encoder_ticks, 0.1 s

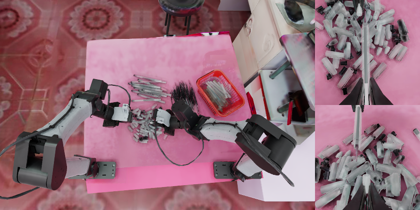R joints 50 100 36 23 -26 -20, 198 43 40, 10 80 -59, 99 -14 -1, 6. L joints -10 85 44 -48 36 86, 206 172 65, -8 -58 -81, -99 13 1, 9. Camera 0 40 862, 33 -1 -94, 0 -100 1
2622,3190,2458,2314,1756,1826,6,1931,3011,2553,1502,2453,3026,9

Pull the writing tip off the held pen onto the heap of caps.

2611,3190,2443,2329,1743,1810,0,1930,3009,2550,1504,2469,3025,0
